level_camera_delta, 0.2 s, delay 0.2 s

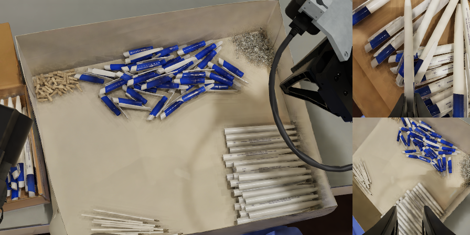R 137 632 238, -60 79 15, 55 27 79, 25. L -305 811 142, -46 87 17, 38 2 93, 9. Camera 856, 0 96 29, 100 0 0

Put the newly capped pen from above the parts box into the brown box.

R500500500500500500501 L500499501501500501515
